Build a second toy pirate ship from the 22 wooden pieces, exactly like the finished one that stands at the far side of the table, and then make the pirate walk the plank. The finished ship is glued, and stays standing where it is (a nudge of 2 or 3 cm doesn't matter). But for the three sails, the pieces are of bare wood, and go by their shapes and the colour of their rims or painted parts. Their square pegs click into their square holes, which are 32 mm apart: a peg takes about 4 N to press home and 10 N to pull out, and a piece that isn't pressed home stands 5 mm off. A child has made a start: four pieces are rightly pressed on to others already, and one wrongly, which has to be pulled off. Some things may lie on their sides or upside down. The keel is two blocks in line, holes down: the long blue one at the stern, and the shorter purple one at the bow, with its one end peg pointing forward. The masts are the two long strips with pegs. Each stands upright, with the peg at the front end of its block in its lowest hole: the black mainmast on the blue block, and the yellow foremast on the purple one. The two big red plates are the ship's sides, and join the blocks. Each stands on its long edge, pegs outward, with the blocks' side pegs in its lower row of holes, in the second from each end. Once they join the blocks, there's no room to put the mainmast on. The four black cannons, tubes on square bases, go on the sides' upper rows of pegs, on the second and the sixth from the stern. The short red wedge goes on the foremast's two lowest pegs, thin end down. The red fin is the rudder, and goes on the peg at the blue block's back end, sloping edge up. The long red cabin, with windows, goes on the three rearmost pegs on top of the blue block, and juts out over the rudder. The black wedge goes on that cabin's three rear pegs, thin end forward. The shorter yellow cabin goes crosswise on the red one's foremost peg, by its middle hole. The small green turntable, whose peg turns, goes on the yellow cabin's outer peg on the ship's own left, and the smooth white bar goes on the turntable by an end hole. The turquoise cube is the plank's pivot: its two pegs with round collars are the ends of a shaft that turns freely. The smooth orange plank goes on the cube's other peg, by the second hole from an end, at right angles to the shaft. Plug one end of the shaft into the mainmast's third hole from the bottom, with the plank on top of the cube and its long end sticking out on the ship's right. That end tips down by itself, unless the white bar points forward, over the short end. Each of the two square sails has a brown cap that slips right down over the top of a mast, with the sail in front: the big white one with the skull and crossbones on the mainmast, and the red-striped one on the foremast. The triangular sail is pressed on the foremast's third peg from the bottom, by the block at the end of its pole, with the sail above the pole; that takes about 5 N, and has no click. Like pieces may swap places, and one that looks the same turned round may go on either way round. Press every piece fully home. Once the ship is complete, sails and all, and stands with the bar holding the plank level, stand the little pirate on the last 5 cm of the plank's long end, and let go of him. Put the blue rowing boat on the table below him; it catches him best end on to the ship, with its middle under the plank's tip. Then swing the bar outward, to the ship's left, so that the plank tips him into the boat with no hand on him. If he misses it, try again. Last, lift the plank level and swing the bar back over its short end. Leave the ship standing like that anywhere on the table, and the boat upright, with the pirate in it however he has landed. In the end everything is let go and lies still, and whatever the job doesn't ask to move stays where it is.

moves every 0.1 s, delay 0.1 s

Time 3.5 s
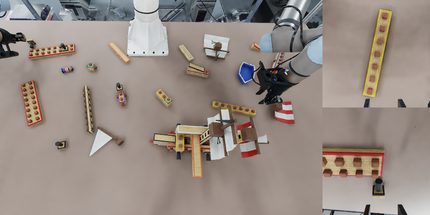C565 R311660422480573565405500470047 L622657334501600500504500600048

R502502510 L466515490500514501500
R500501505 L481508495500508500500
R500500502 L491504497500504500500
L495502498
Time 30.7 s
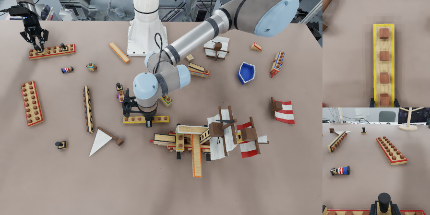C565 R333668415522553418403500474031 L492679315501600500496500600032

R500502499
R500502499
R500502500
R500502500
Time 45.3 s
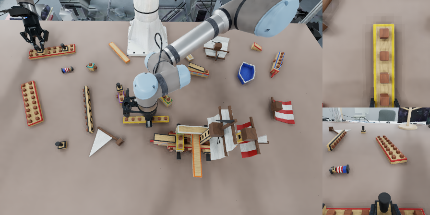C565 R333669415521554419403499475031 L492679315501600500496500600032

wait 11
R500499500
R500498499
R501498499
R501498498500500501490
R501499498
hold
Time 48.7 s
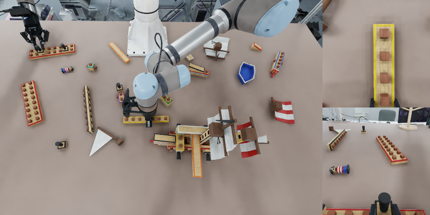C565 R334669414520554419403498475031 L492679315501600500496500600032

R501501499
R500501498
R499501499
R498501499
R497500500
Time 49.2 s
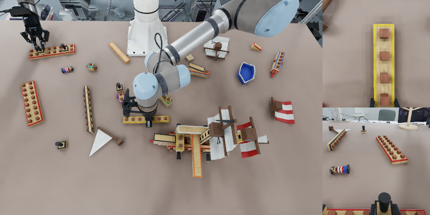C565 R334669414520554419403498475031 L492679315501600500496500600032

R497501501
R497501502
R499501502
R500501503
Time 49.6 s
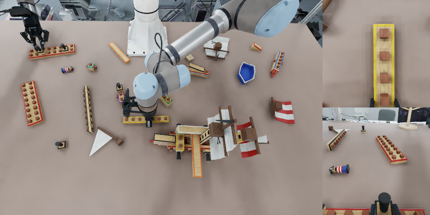C565 R333669414520554419403498475031 L492679315501600500496500600032

R501501503
R502501502
R503501501
R503501500
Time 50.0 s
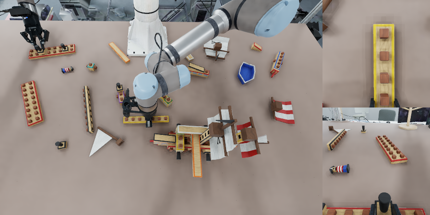C565 R334669415520554419403498475031 L492679315501600500496500600032

R502501499
R502501499
R502501499
R501501499
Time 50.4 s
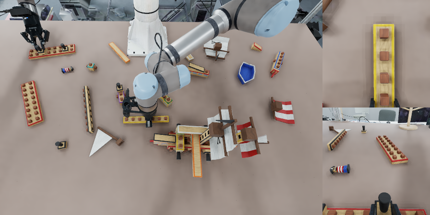C565 R334669414520554418403498475031 L492679315501600500496500600032

R500501498
R499501498
R499500499
R499500500
R498500501
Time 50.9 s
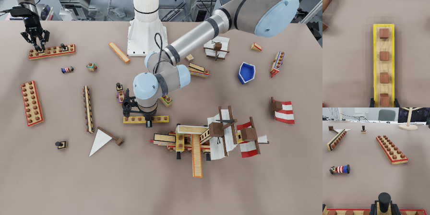C565 R334669414520554419403498475031 L492679315501600500496500600032

hold
hold
hold
hold
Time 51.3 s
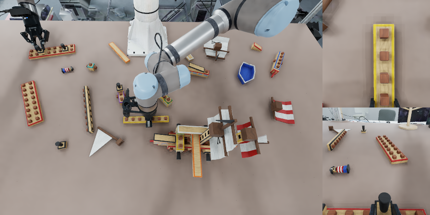C565 R334669414520554419403498475031 L492679315501600500496500600032

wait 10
R500500499
hold
R501500497
R501500496
R500500497
R499500497
R498499499
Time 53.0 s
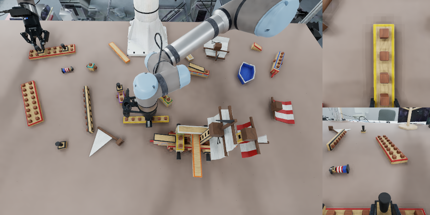C565 R334669414520554419403498475031 L492679315501600500496500600032

R498499500
R499499501
R500500502
R501500502
R502500502
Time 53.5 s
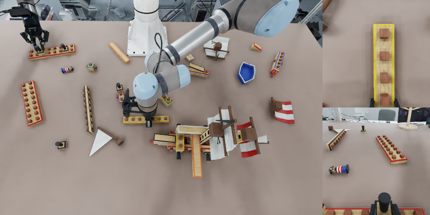C565 R333669414520554419403498475031 L492679315501600500496500600032

R503500501
R503500499
R502500498
R501500497
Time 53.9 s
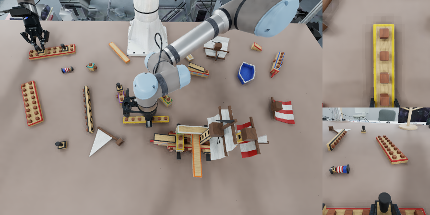C565 R334669414520554418403498475031 L492679315501600500496500600032

R500501498
R498501498
R498500498
R497500499
R496500499
R496500500
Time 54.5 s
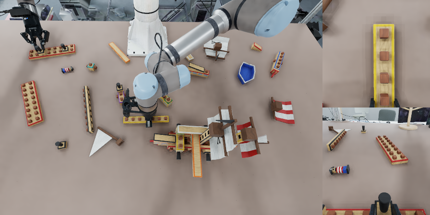C565 R334669414520555419403498475031 L492679315501600500496500600032

R497500501
R498500501
R499500502
R500500501
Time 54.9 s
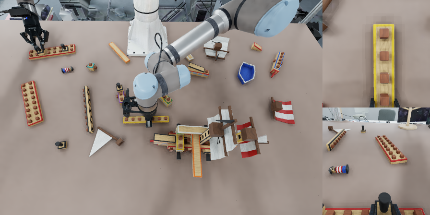C565 R333669414520555419403498475031 L492679315501600500496500600032

R501500500
R502500500
hold
hold
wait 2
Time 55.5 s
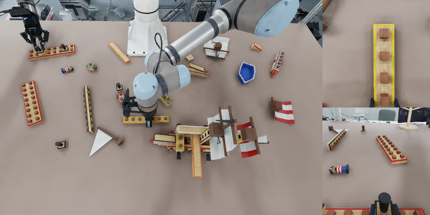C565 R334669414520554419403498475031 L492679315501600500496500600032

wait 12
R500501500
hold
hold
R500502500
R500500500
hold
hold
hold
R500499499
R501499498
R501499498
R500499498
hold
hold
hold
hold
hold
hold
hold
R501500501
hold
hold
hold
hold
R500501501
hold
hold
R500502500
hold
hold
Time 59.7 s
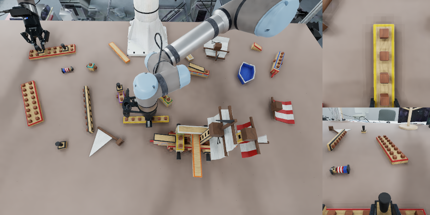C565 R334669414520554418403498475031 L492679315501600500496500600032

hold
R500500500
hold
R500495502
R499490503
R499489502
R499491501
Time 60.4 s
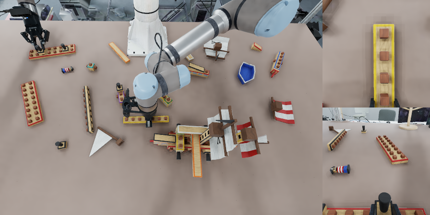C565 R334669414520554419403498475031 L492679315501600500496500600032

R500494500
R500496499
R500498499
hold
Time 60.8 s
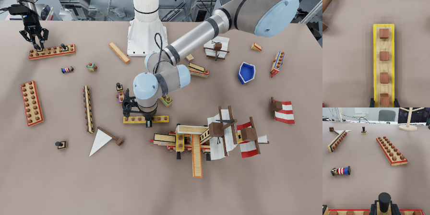C565 R334667415520554419403498475031 L492679315501600500496500600032

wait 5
R500502499
R500503499
R500503499
R500504499
R500504500
R500504500
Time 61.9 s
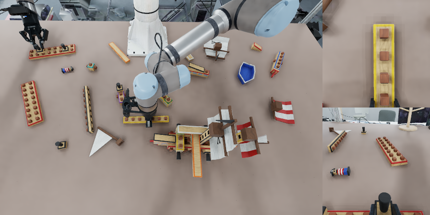C565 R334667414520554419403498475031 L492679315501600500496500600032

R500504500
R499504500
R499503501
R500503501
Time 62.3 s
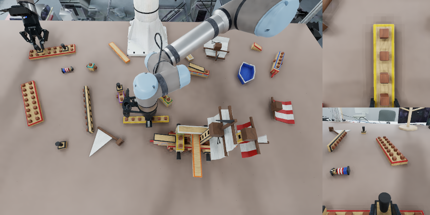C565 R334668414520554419403498475031 L492679315501600500496500600032

R500502501
R500502501
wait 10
R500500500
hold
R500501500
hold
hold
hold
hold
hold
hold
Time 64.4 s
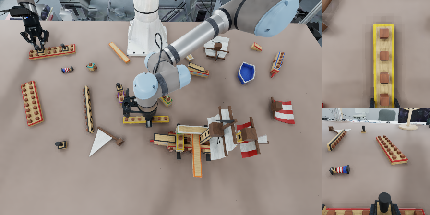C565 R334669414520554419403498475031 L492679315501600500496500600032

R500501500
hold
hold
hold
hold
hold
hold
R500501500
hold
hold
hold
hold
hold
hold
R500501500
hold
hold
hold
hold
hold
hold
R500501500
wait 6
R500501500
hold
hold
hold
hold
hold
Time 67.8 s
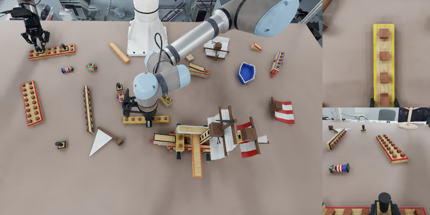C565 R334670414520554419403498475031 L492679315501600500496500600032

hold
R500501500
R500502500
R500502500
R500503500
R500503500
R500503500
R500503500
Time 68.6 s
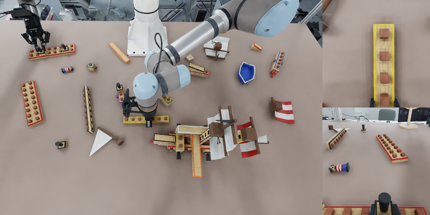C565 R334671414520554419403498475031 L492679315501600500496500600032

R500502500
R500502500
hold
hold
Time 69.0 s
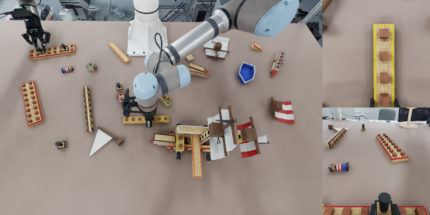C565 R334672414520554419403498475031 L492679315501600500496500600032

R500501500
hold
R500501500
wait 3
R500501500
R500500500
hold
R500499500
R500498501
R500497501
R500497501
R500497500
R500498500
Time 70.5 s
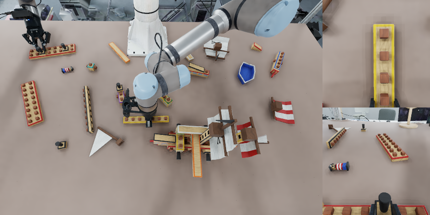C565 R334672414520554419403498475031 L492679315501600500496500600032

hold
hold
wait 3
R500500500500500500514 L500500500500500500516
R500500500 L500500500500500500516
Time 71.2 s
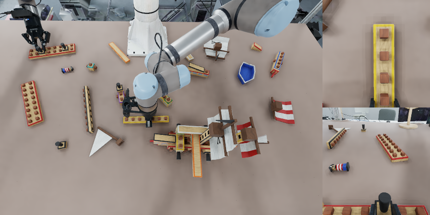C565 R334671414520554419403498475031 L492679315501600500496500600032

L500500500500500500516
L500500500500500500516
L500500500500500500516
R500500500500500500489
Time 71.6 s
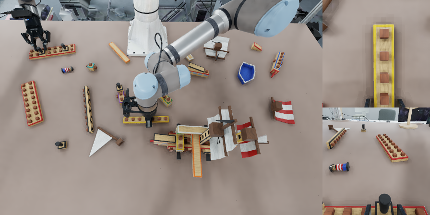C565 R334671414520554419403498475045 L492679315501600500496500600047

R500500500500500500490
R500500500500500500490
hold
hold
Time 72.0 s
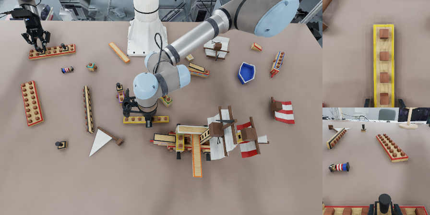C565 R334671414520554419403498475034 L492679315501600500496500600048

hold
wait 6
R496492512 L500485500
R493484525 L500471500
R494472539 L496461504502493500500
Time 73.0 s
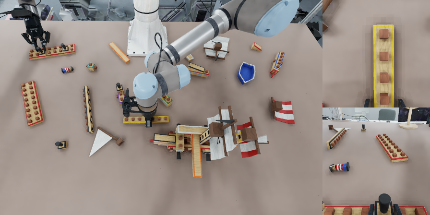C565 R333671415520554419403498475034 L492678315501600500496500600048

R496463551 L493455506503486501500
R523460540 L484462514507473501500
R550459526 L476469520509463501500
R574467503 L470477524512456500500
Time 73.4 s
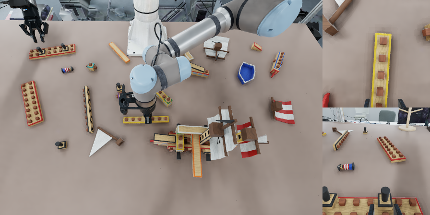C565 R334663425520554419403498475034 L490669317500600503485497599048

R591475485 L466482526513451499500
R599483469 L466487526514449497500
R603489459 L466491527515448496500
R604493452 L466493527515448494500
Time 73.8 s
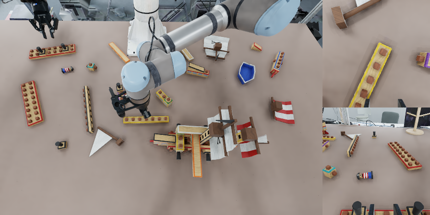C565 R356657422520555419403497475034 L482664323497599514444486582048

R605496448500500498500 L466495528516448493500
R605497445 L466496528516449492500
R603498444 L466496528517449490500
R581496454 L474497521513462492500
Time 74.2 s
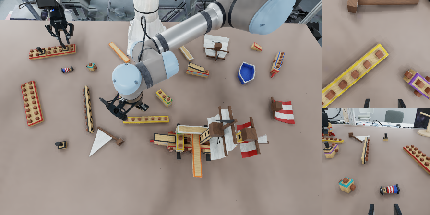C565 R378657413519556419403498475034 L475663329494597524417482553048

R579497453 L473497522513462491500
R559497463 L481498516510473493500
R565499459 L478498519511470492500
R573501455 L473498522513466490500
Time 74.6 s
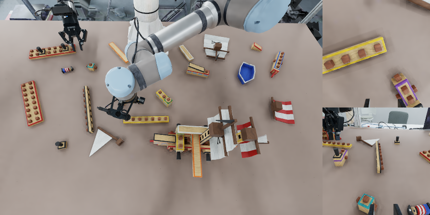C565 R396657402520555419403499475034 L469662334492594532404485522048

R583503449 L468497526515461488500
R591505444 L467497526514462487500
R596506441 L469497525513466488500
R599507440500499498500 L477498519509476491500
